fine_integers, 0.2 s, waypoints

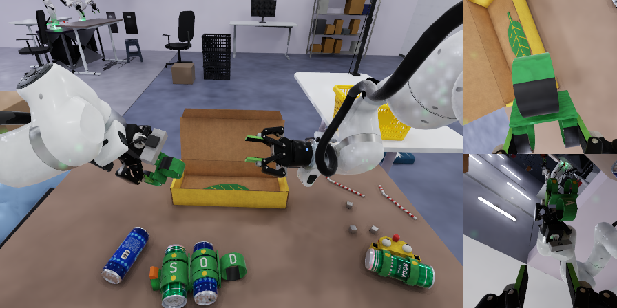R 470 -37 239, -14 98 17, -77 0 -64, 55. L 452 218 184, 43 -32 -84, -84 21 -50, 74. Camera -113 2 595, 84 1 -54, 2 -100 1
47044,-3735,23918,-13620,5173,8306,5467,45239,21813,18421,-17012,23146,-7997,7448

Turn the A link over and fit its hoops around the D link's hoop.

47040,-3733,23925,-13615,5169,8318,5424,46918,16489,20868,-17246,22379,-10662,3450
